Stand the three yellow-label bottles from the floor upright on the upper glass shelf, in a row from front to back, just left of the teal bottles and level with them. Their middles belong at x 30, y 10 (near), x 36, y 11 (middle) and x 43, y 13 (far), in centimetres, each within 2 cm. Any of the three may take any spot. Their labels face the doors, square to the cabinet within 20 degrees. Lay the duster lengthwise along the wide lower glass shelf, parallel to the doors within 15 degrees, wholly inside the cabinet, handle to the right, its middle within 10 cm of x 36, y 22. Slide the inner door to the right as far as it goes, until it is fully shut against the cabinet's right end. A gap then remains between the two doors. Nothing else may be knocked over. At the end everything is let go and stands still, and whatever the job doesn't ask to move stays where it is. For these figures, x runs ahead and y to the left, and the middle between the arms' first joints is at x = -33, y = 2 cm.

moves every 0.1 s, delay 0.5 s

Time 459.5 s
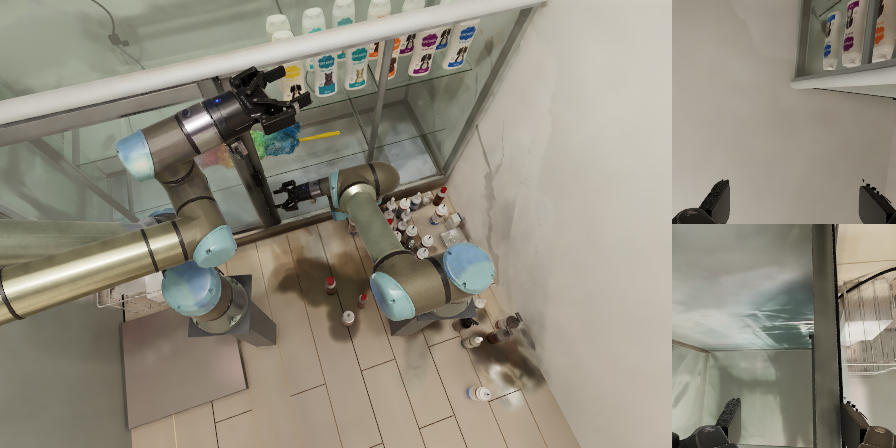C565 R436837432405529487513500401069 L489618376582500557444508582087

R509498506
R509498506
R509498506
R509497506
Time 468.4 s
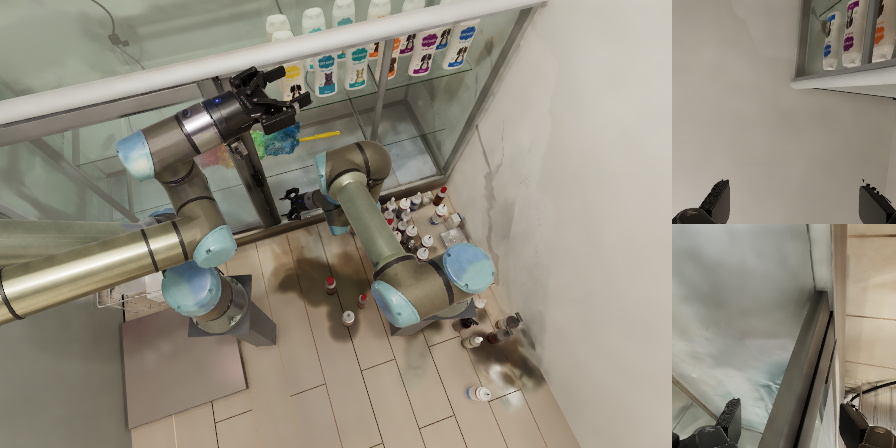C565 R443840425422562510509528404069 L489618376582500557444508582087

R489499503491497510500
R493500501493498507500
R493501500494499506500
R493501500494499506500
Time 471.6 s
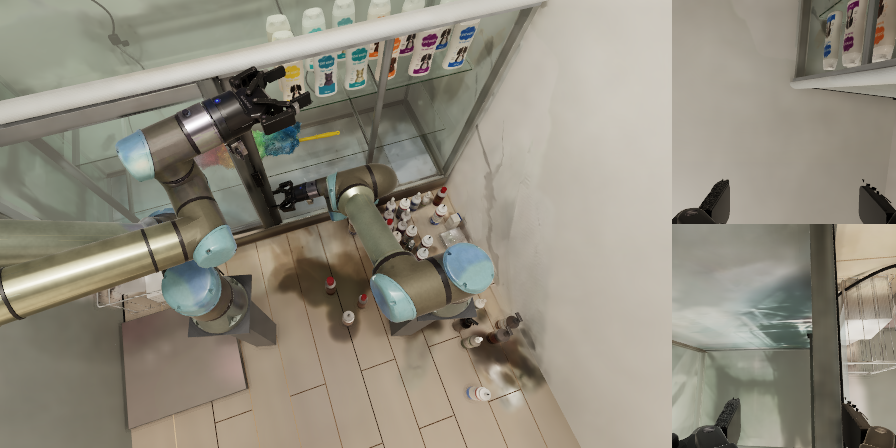C565 R433837431405529486514499401070 L489618376582500557444508582087

R501498506
R501498506
R501498506
R501498506
R501498506
R501498506
R501498506
R501498506
R501498506
R502498507
R503498507
R505498508
R505498508
R506498508
R506498508
R508498509
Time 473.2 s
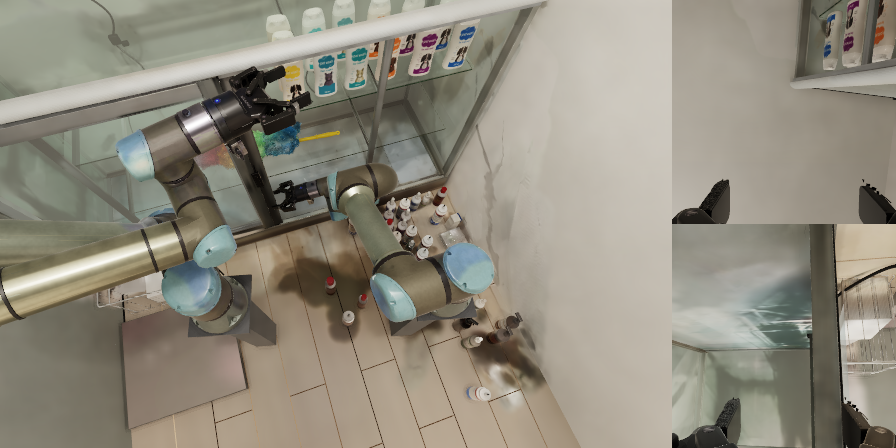C565 R433837431405529486514499401070 L489618376582500557444508582087

R508498509
R508498509
R508498509
R508498509
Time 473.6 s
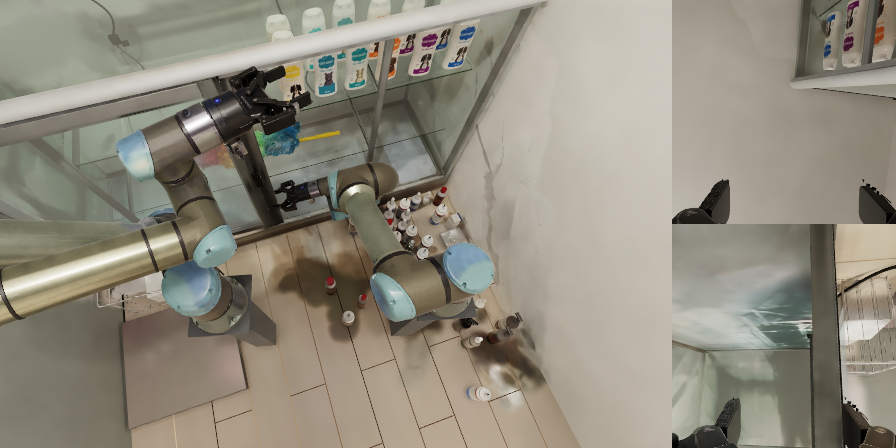C565 R435837431405529486514499401070 L489618376582500557444508582087

R508498509
R508498509
R508498509
R508498509
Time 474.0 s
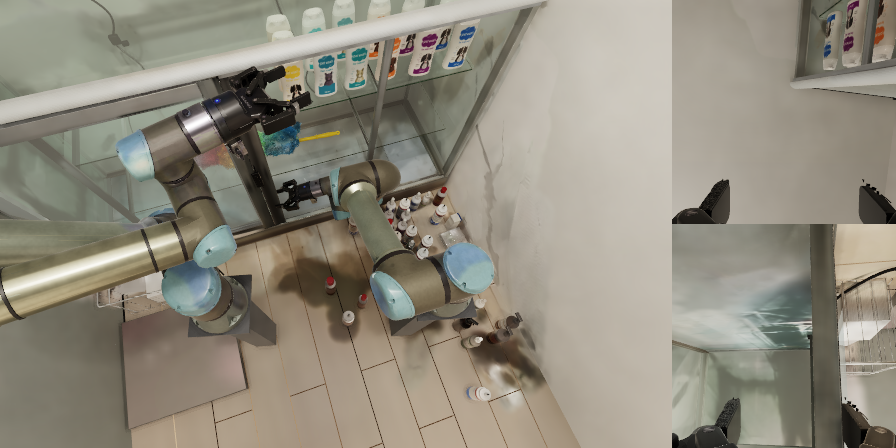C565 R437837432405529486514499401070 L489618376582500557444508582087

R508498509
R508498509
R508498509
R508498509
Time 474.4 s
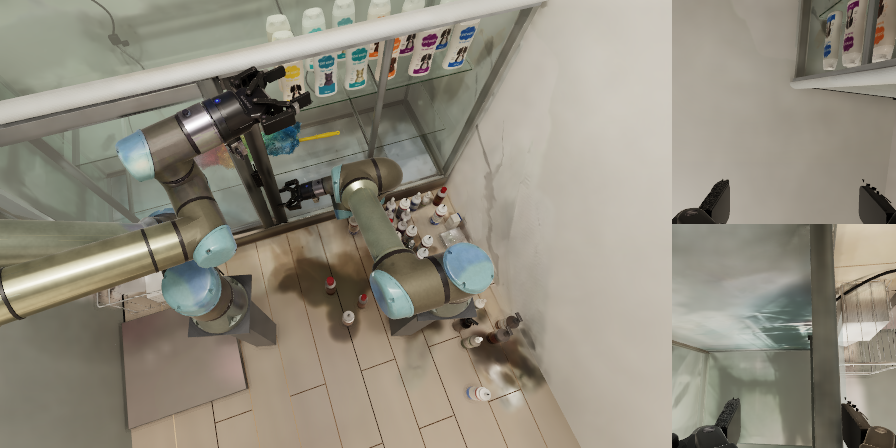C565 R439837433405529486514499401070 L489618376582500557444508582087

R508498509
R506498508
R505498508
R504498508
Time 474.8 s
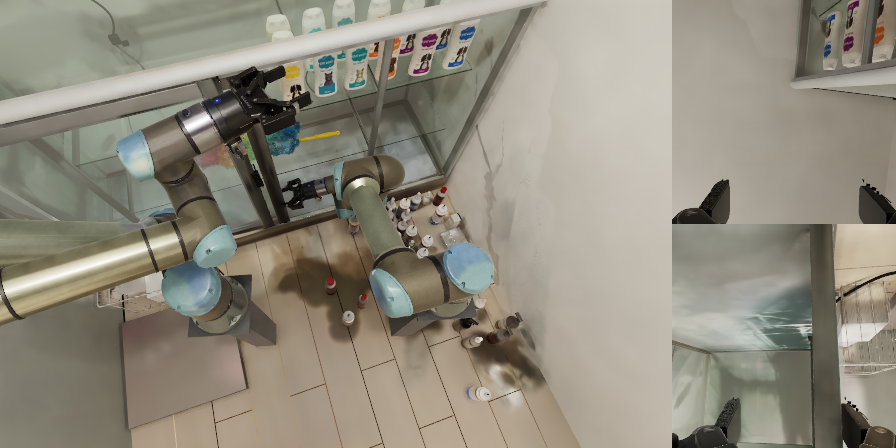C565 R442837434405529486514499401070 L489618376582500557444508582087

R505498508
R504498508
R500500500500500500500
R500500500
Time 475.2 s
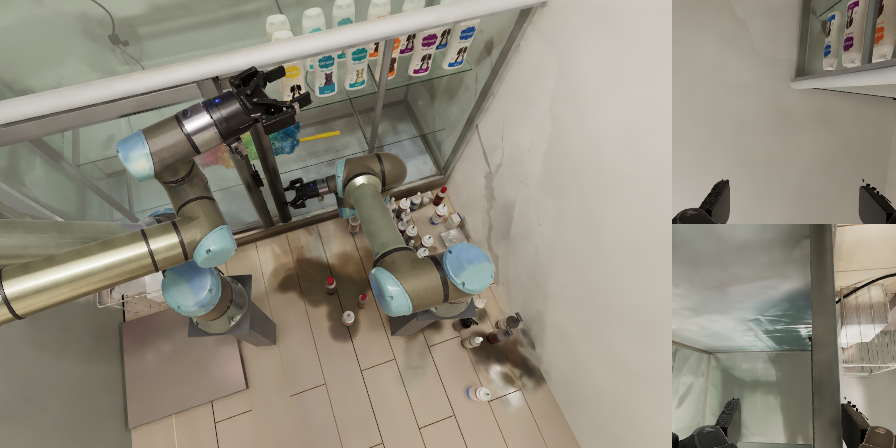C565 R444837434405529486514499401070 L489618376582500557444508582087

R502501490
R494500494
R494501495
R495501497
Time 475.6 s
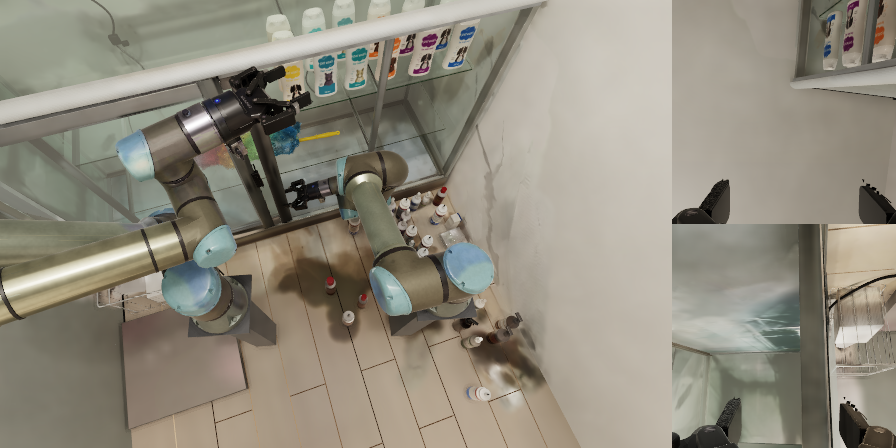C565 R446837434405530487514499401070 L489618376582500557444508582087

R500503496
R500503497
R500502497
R500502497
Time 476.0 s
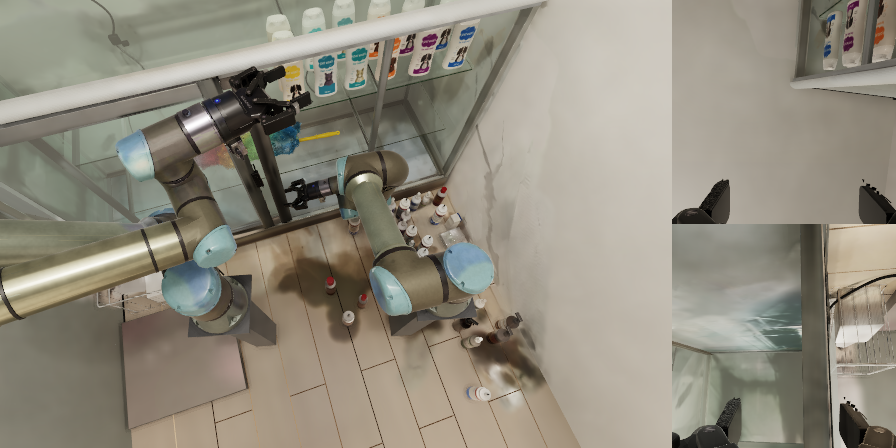C565 R445836433405529487514499401069 L489618376582500557444508582087

R500502498
hold
hold
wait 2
R505501499503500495500
